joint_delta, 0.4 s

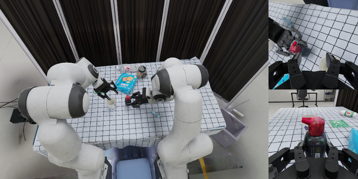R joints 6 27 0 -139 99 113 149, 434 -2 67, 12 93 -34, 99 -13 0, 44. L joints -14 3 10 -136 -38 119 133, 424 108 172, -25 -51 -82, -43 82 -38, 55. Camera -188 -7 1114, 57 -3 -82, -7 -100 -1

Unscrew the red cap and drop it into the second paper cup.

R500539502521509497480460 L416458414500744617482501
